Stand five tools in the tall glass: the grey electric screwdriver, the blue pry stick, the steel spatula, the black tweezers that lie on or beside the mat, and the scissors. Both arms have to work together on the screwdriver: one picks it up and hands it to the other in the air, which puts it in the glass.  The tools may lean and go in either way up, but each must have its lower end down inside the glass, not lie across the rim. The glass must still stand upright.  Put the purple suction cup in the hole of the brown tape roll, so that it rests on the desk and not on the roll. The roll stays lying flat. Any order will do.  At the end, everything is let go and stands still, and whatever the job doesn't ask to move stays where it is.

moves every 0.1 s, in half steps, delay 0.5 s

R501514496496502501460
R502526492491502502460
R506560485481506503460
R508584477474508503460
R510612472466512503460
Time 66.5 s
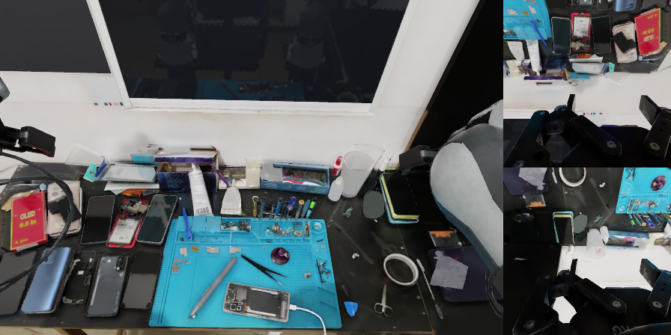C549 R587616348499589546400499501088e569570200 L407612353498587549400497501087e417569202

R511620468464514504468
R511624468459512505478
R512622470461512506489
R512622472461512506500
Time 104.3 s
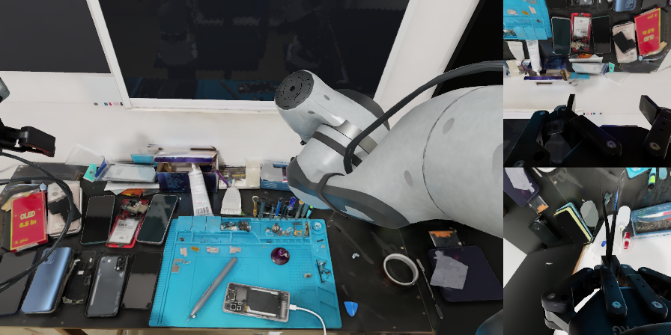C549 R569644385552578534422527557009e561544259 L407612353498587549400497501087e417569202

R522492533513516497492
R508492510506506500492
R504492501
R500496500
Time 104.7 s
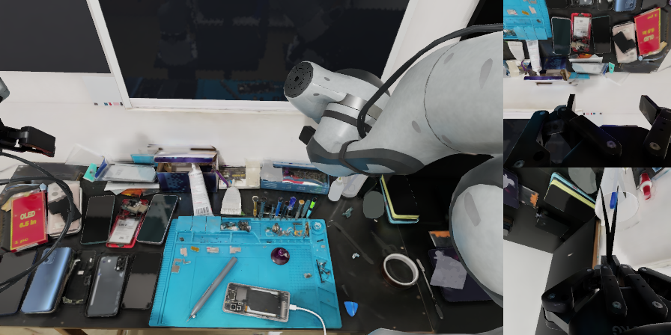C549 R585644404566567533449508586009e567545279 L407612353498587549400497501087e417569202

R500496500
R500496500
R501496498
hold
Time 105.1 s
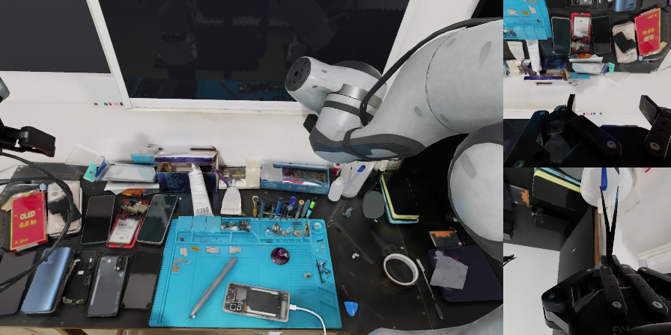C549 R589644410570564531459501591009e570547287 L407612353498587549400497501087e417569202

hold
hold
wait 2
R501522498
R502544494501500498492
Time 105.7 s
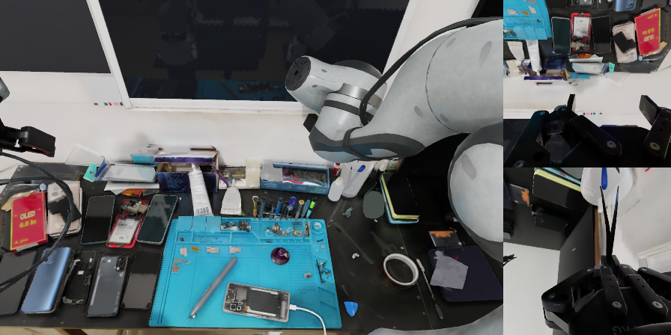C549 R589643410571564531459502591009e570547288 L407612353498587549400497501087e417569202

R502578499
R501594502
R502592507
R502580507
R500560506
R498550506
R500530506
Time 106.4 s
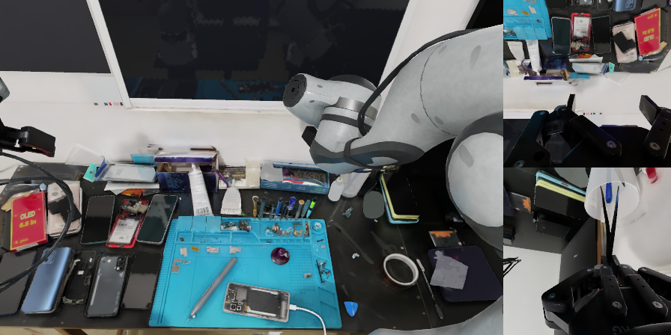C549 R589654408571563530459502591009e572549292 L407612353498587549400497501087e417569202

R501518504
R501506504501500498514
R499504504500500500514
R499502504500500500513
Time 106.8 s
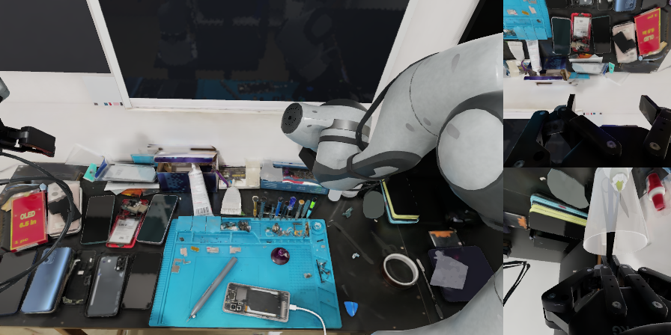C549 R590670408571563530459502591009e575553301 L407612353498587549400497501087e417569202

R499502504
R499504502
hold
hold
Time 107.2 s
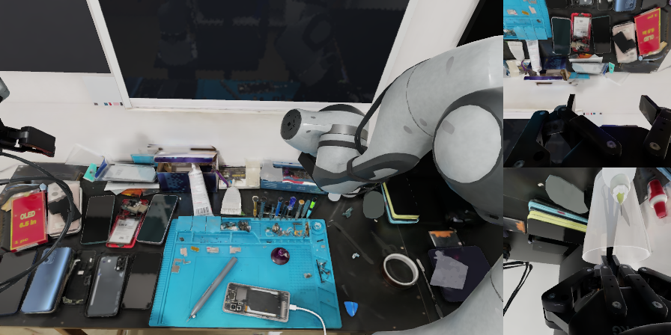C549 R590673409571563530459502591014e576555304 L407612353498587549400497501087e417569202

hold
hold
hold
hold
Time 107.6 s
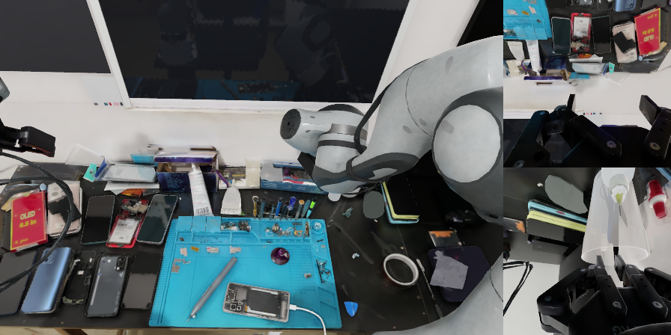C549 R590673409571563530459502591022e576555304 L407612353498587549400497501087e417569202

R498474499
R497448497
R461450460486488515512
R427476426472476527512
R409494402468472535510
R409496402466472532500
R403502401464470534500
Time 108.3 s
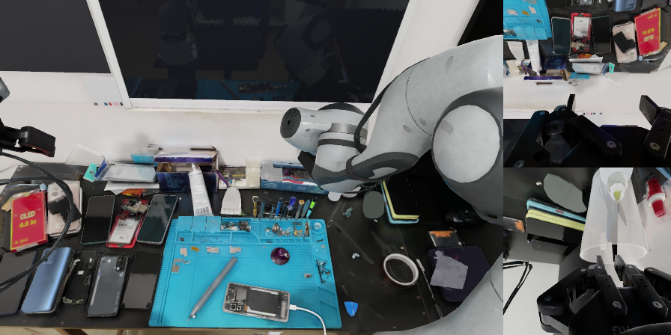C549 R590671409571563531459502591022e575554302 L407612353498587549400497501087e417569202

R405500401463470536500
R406502404465470536500
R406508406465470536500
R414528412466472532500
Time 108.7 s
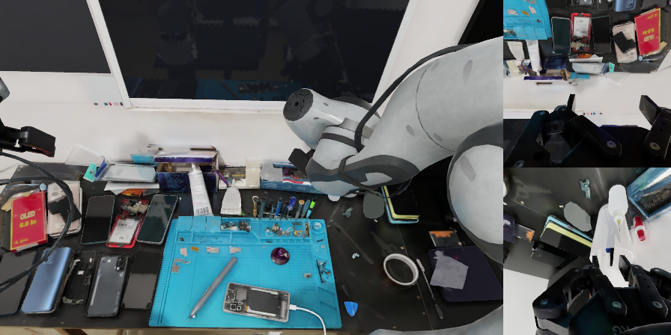C549 R574666396552580528443509581034e569546285 L407612353498587549400497501087e417569202

R421544418469476529500
R430572429474478526500
R435588436477480525500
R442600447479482523500
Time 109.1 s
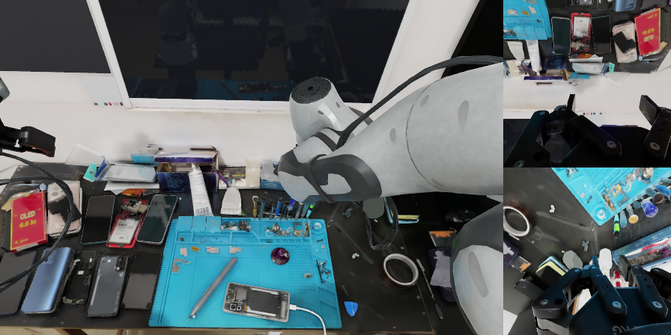C549 R553667376525596514423511563035e562544269 L407612353498587549400497501087e417569202

R447602450480482521500
R468582473491490512500
R488564492
R502526501
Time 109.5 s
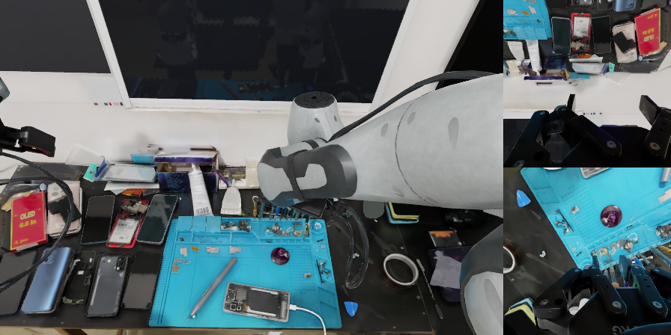C549 R539675361506600497412507547035e562543268 L407612353498587549400497501087e417569202

R501508496
R500496500
R501496498
hold
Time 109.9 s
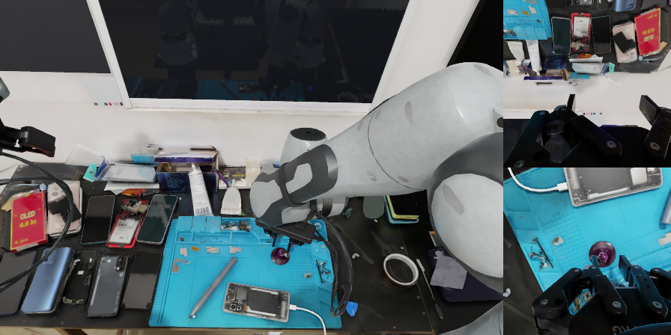C549 R528696351493598484407500537035e564547286 L407612353498587549400497501087e417569202

hold
hold
hold
hold
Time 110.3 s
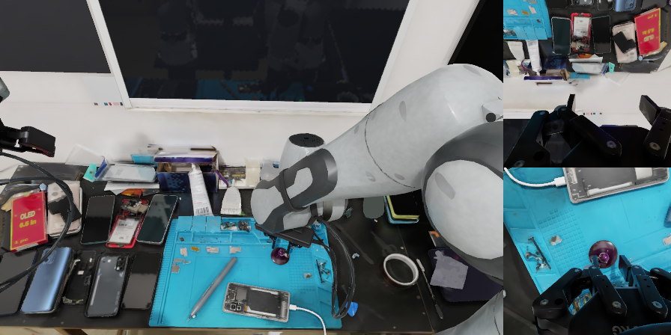C549 R528699352494599485407500537035e564548289 L407612353498587549400497501087e417569202

R503510497498500501500
R504520495
R502530499
R501532502499498502500
R501524502
R499516504
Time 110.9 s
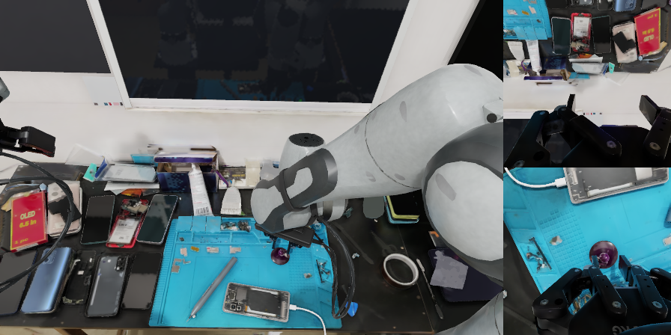C549 R528699351494599485407500537035e564548289 L407612353498587549400497501087e417569202

R499508504501500498466
R498504501501500498466
R499502502500500500469
R499502502500500500480
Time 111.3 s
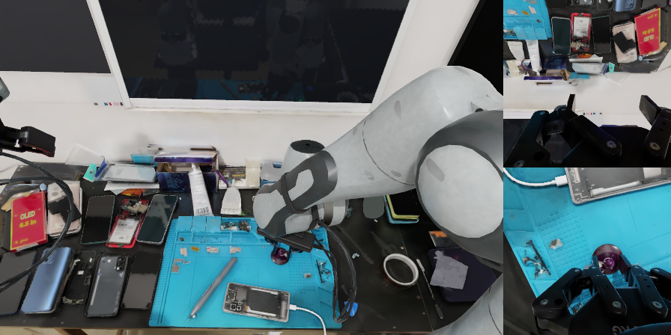C549 R529704350493598483407500536035e565550294 L407612353498587549400497501087e417569202

R499502502500500500490
R500502500500500500491
R499502502500500500491
R499502502500500500491
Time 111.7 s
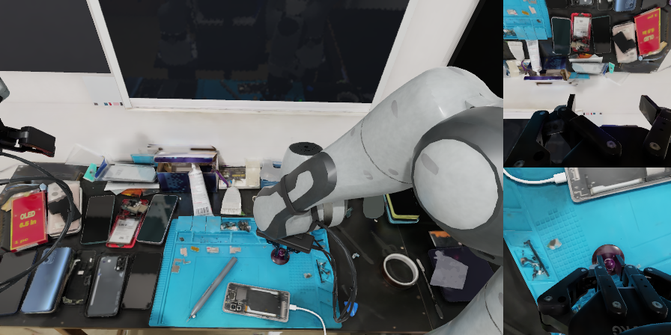C549 R529705350494598483407500536016e565551295 L407612353498587549400497501087e417569202

R504490501
R508478500
R522450496
R532430490
R560440485
R583466483
R611496483
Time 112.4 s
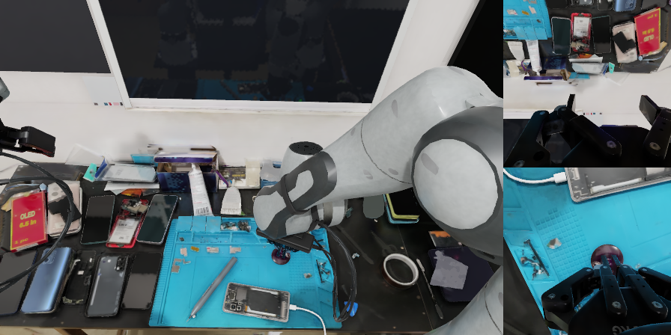C549 R529704351494598483407500536010e565550294 L407612353498587549400497501087e417569202

R619504483
R619506481
R619506481
R619506483
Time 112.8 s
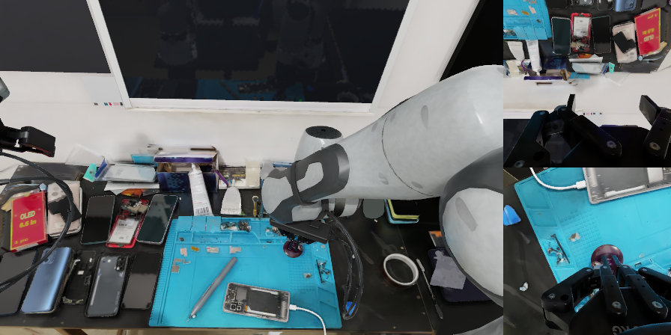C549 R536693350494598483407501536010e565546281 L407612353498587549400497501087e417569202

R621506483
R621504481
R619506481
R604508485
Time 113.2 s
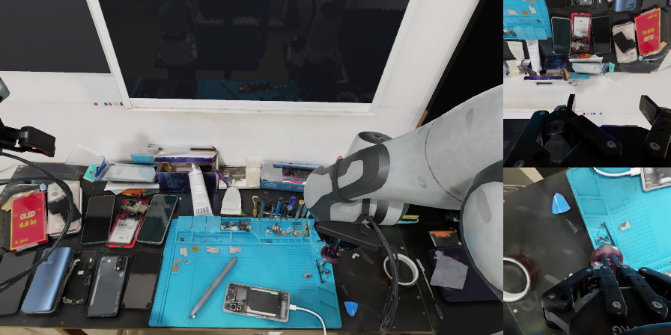C549 R563694346493598483407500537010e568544276 L407612353498587549400497501087e417569202

R590508489
R557504495
R536500496
R511500499
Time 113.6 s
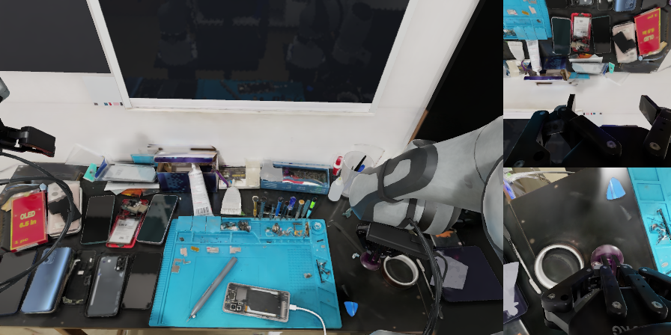C549 R588695342493598483407500537010e573544276 L407612353498587549400497501087e417569202

hold
hold
hold
hold
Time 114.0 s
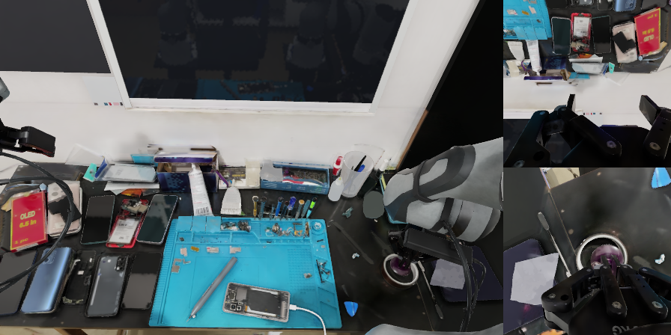C549 R605696340493598483407500537010e578545278 L407612353498587549400497501087e417569202

R500510500
R501520498
R500532500
R502538501
R502532501
R502524501
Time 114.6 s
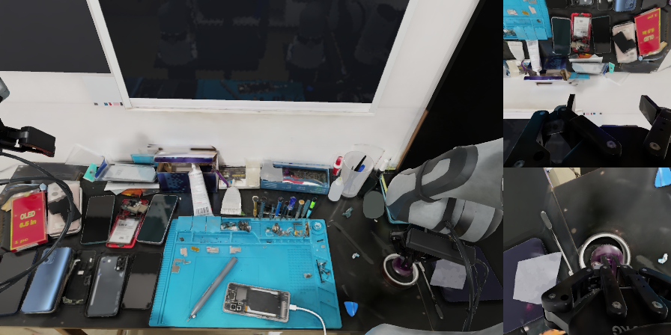C549 R606696340493598483407500537010e578545278 L407612353498587549400497501087e417569202

R502512501
R502506501
R502504501500500500517
R500502500500500500517
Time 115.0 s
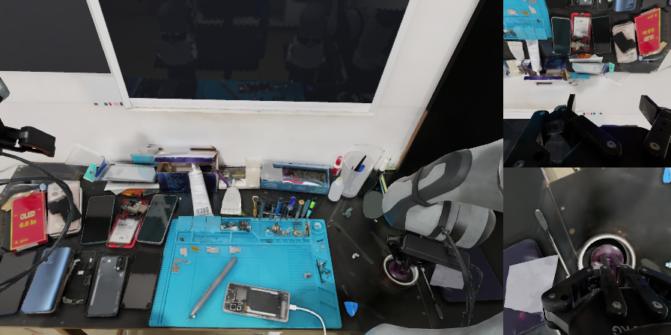C549 R606702340493598483407500536010e581546283 L407612353498587549400497501087e417569202

R500500500500500500516
R500500500500500500507
hold
hold
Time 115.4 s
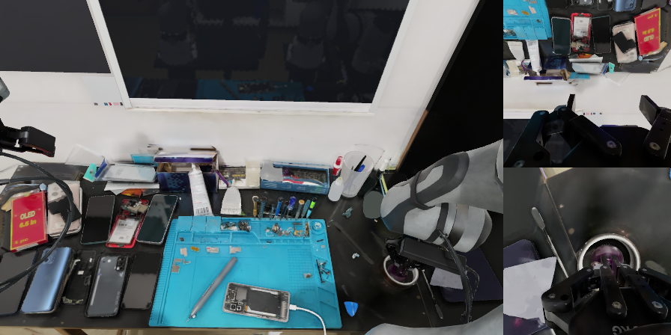C549 R606705340493598483407500536010e583548286 L407612353498587549400497501087e417569202

hold
hold
R500480500
R500460500
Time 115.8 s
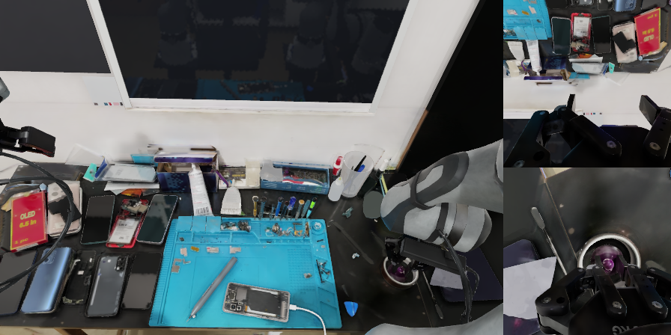C549 R606706340493598483407500536026e583548287 L407612353498587549400497501087e417569202

R512430487504490499492
R524416471511480499492
R544456446517470498494
R555502434521462498500
R558556439521462498500
R554568446519464497500
R536554466513476499500
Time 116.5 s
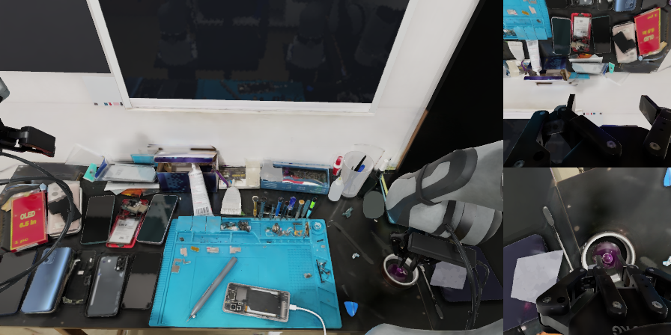C549 R607698340494598484406500533024e580545280 L407612353498587549400497501087e417569202

R524532480509486498500
R507508498504494499500
hold
hold
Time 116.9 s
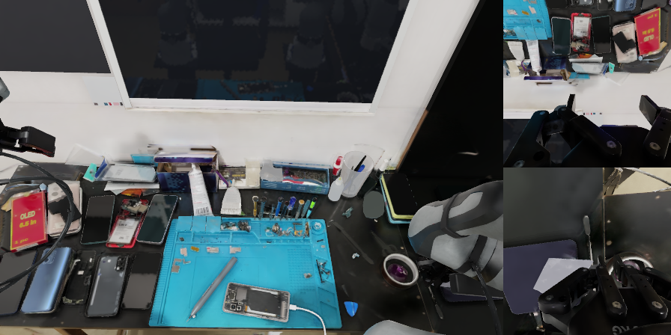C549 R619698327499600498400499504018e577543268 L407612353498587549400497501087e417569202

hold
hold
R498506501
R498512501
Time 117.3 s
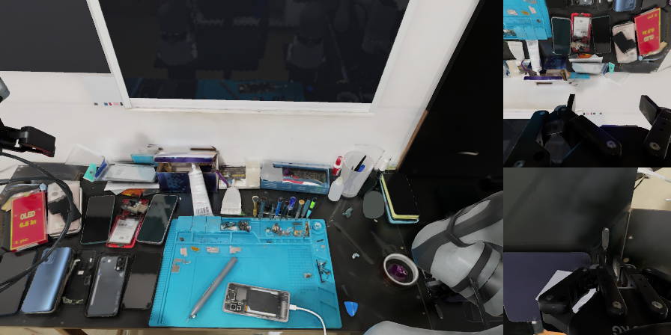C549 R623704323500600503400500495018e583545274 L407612353498587549400497501087e417569202

R498516501
R499514502
R499514502
R499512502
R499510502
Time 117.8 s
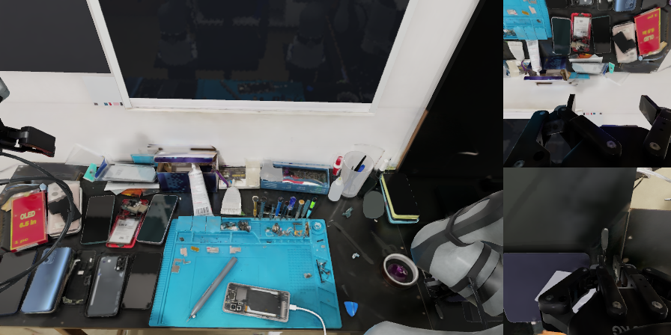C549 R623704323500600503400500495018e583545274 L407612353498587549400497501087e417569202

R499508502
R500506500
R500508500
R500500500
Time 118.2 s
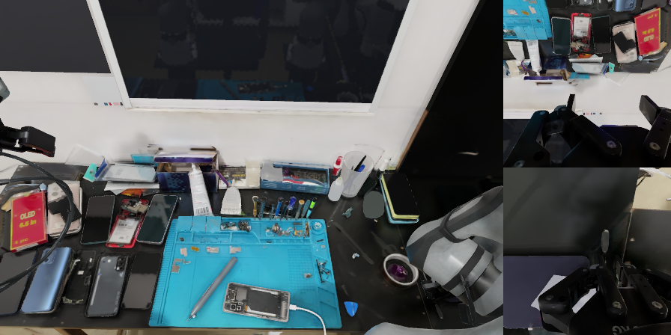C549 R623707323500600503400500495018e585546279 L407612353498587549400497501087e417569202

hold
hold
hold
R500502500500500500482
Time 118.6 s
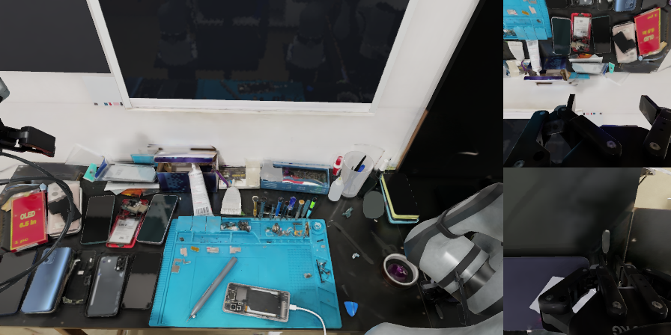C549 R623708323500600504400500495018e586546281 L407612353498587549400497501087e417569202

R500502500500500500482
R500502500500500500486
R501502498500500500495
R500502500500500500495
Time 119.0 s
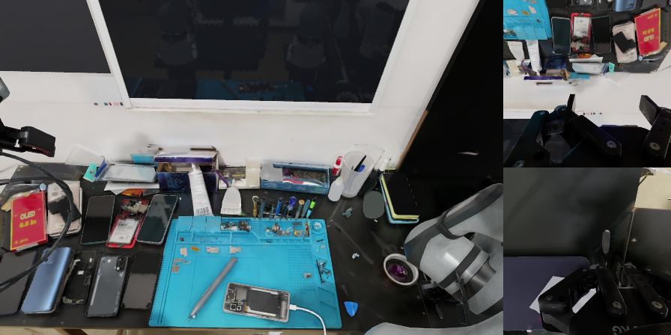C549 R623708323500600504400500495018e586546281 L407612353498587549400497501087e417569202

R500502500500500500495
hold
hold
R498502499
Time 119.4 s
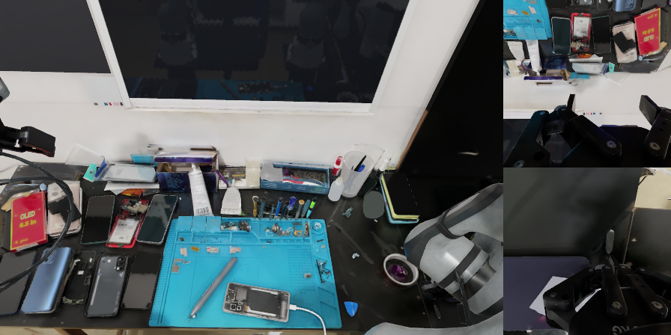C549 R623708323500600504400500495005e586546281 L407612353498587549400497501087e417569202

R494502498500502500495
R488500499500506500495
R479498500500510500495
R476488504500508500495
R480478505500506500495
R490452508
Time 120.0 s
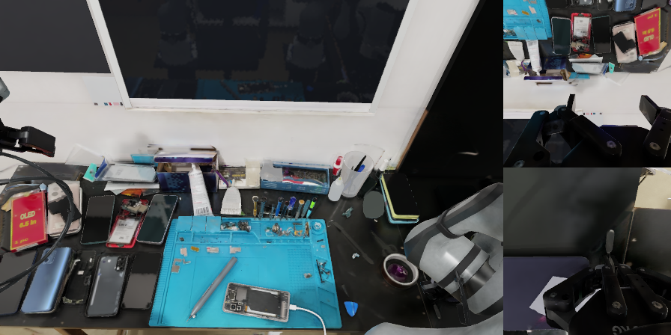C549 R623708323500600504400500495005e585546281 L407612353498587549400497501087e417569202

R493434509499502502495
R479416538491524516495
R466412565486544529495
R455408596483550539495
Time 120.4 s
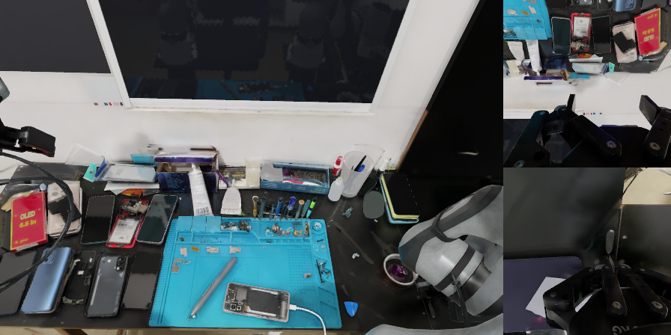C549 R620708324500600504400500500005e584546280 L407612353498587549400497501087e417569202

R457414590482552536495
R459418580482552536495
R458414586482552536495
R455412587483552539495
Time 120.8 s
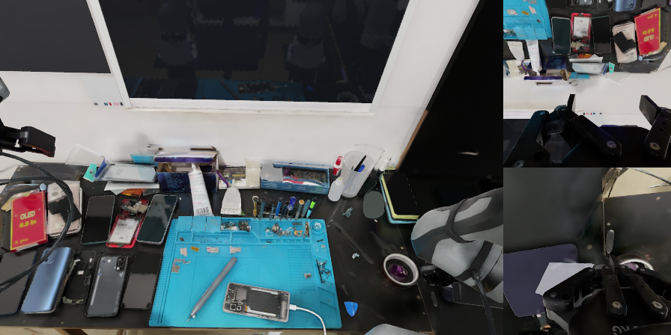C549 R617694329494600501401494515005e577543265 L407612353498587549400497501087e417569202

R460412586484552537495
R460414586484552537495
R458414586484552537495
R459424588482552536495
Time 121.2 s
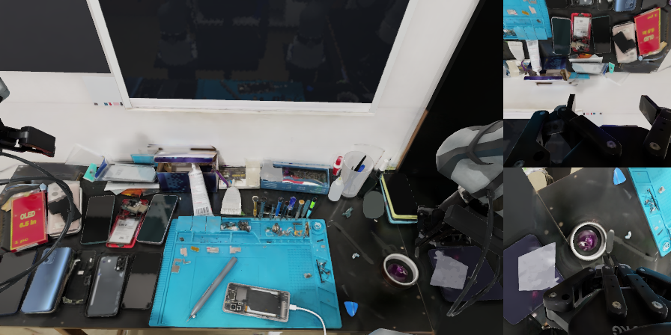C549 R609678345470595496416476549005e577543267 L407612353498587549400497501087e417569202

R459436590482554536495
R456452592482556536495
R456464592484558537495
R456478594481560538495
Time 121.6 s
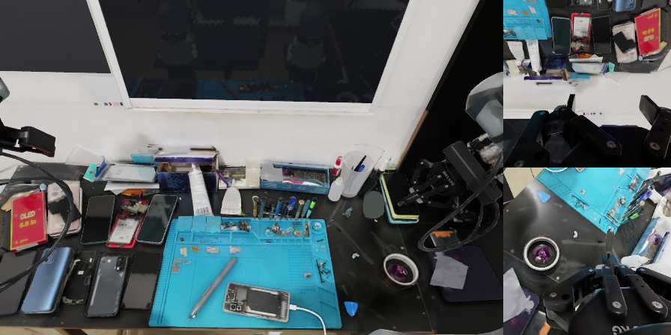C549 R598658366442581504457465583005e581544275 L407612353498587549400497501087e417569202

R453490597481562538495
R458496586485554533495
R463496573486546527495
R479492548491530518496
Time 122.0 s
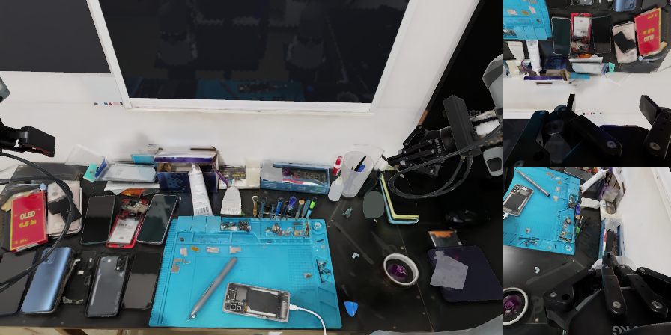C549 R591647383428567519498471596005e583546281 L407612353498587549400497501087e417569202

R488494530495518511495
R495494511498508506496
R499494502
hold
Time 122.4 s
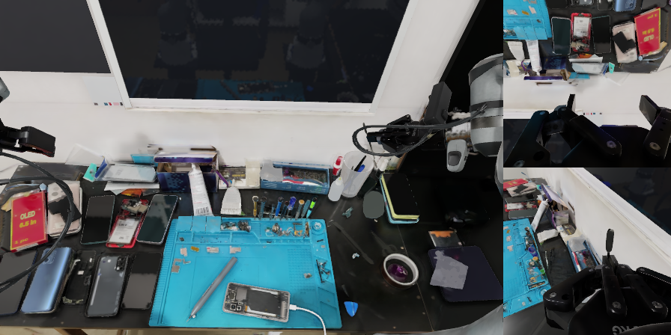C549 R581644404426549546549493587005e582547285 L407612353498587549400497501087e417569202

R498496499
R498496499
R498496499
R499496498
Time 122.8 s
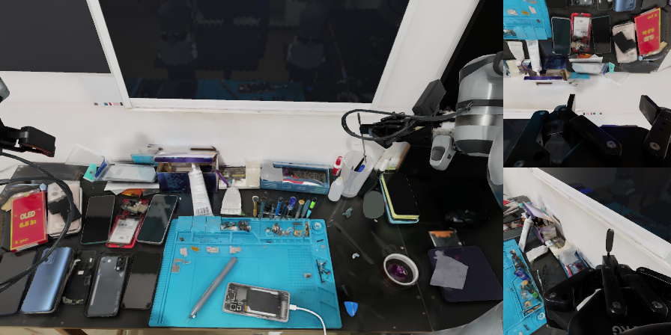C549 R579644410428546553559500581005e581547287 L407612353498587549400497501087e417569202

hold
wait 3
R500522500
R500544500
R501578502
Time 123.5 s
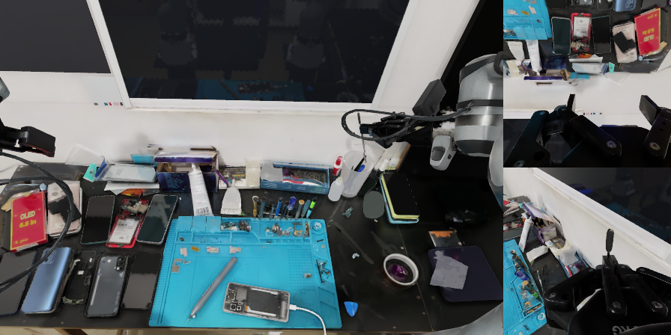C549 R578643410428546553559499581005e581547286 L407612353498587549400497501087e417569202

R501592504500502500496
R501590504
R499578504
R501556504
R501546504
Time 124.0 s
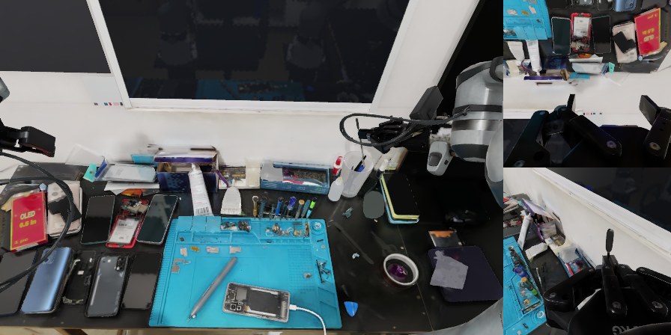C549 R578650409428546553559500581005e582549289 L407612353498587549400497501087e417569202

R501528504
R501518502
R501506502500500500514
R501500502500500500514
